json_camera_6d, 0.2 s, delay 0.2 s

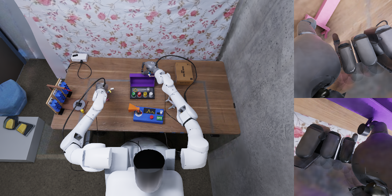R -35 -227 1459, -35 30 89, -6 94 -34, 38, tips -60 -140 229, -58 -187 232, -21 -142 134, -1 -145 130, 17 -145 120. L -350 -25 1434, -42 54 73, -29 -84 45, 45, tips -80 140 216, -80 198 217, -35 150 115, -16 152 116, 7 158 113. Camera 1306, 2 -49 -87
{"right": {"position": [-0.035, -0.227, 1.459], "rotation": [0.934, 0.168, 0.316, -0.055, 0.940, -0.337], "gripper": 0.038, "thumb": [-0.060, -0.140, 0.229], "index": [-0.058, -0.187, 0.232], "middle": [-0.021, -0.142, 0.134], "ring": [-0.001, -0.145, 0.130], "little": [0.017, -0.145, 0.120]}, "left": {"position": [-0.350, -0.025, 1.434], "rotation": [-0.861, 0.023, -0.508, -0.290, -0.843, 0.454], "gripper": 0.045, "thumb": [-0.080, 0.140, 0.216], "index": [-0.080, 0.198, 0.217], "middle": [-0.035, 0.150, 0.115], "ring": [-0.016, 0.152, 0.116], "little": [0.007, 0.158, 0.113]}}

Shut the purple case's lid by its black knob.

{"right": {"position": [-0.039, -0.224, 1.463], "rotation": [0.933, 0.162, 0.320, -0.048, 0.940, -0.337], "gripper": 0.028, "thumb": [-0.058, -0.143, 0.229], "index": [-0.058, -0.185, 0.231], "middle": [-0.021, -0.142, 0.134], "ring": [-0.001, -0.145, 0.130], "little": [0.017, -0.146, 0.120]}, "left": {"position": [-0.350, -0.025, 1.434], "rotation": [-0.861, 0.021, -0.508, -0.289, -0.842, 0.455], "gripper": 0.044, "thumb": [-0.081, 0.139, 0.216], "index": [-0.080, 0.198, 0.217], "middle": [-0.035, 0.150, 0.115], "ring": [-0.016, 0.152, 0.116], "little": [0.007, 0.158, 0.113]}}
